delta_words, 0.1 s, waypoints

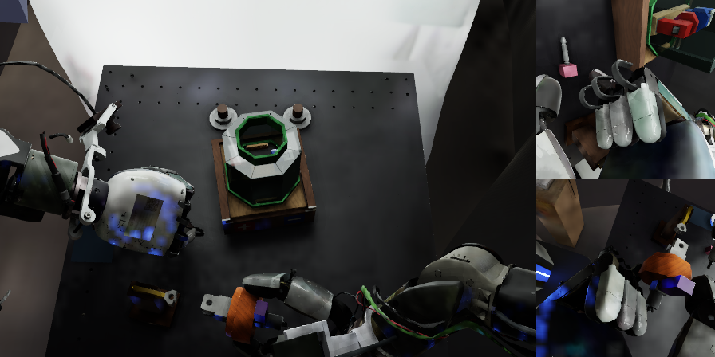R -22 615 145, -51 54 67, 17 -70 70, 55, tips 39 111 69, 42 30 76, 23 74 2, 36 73 -13, 47 71 -29. L -145 669 289, 0 100 3, 99 0 -12, 32, tips 34 -101 77, 32 -41 79, 25 -73 17, 41 -70 5, 56 -67 -8. Camera 701, 0 89 46, 100 0 0

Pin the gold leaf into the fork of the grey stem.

R right 0 tipaway 1 close 44t500500500 L right 1 down 6 away 1 tipaway 0 open 5t500502500i500499500
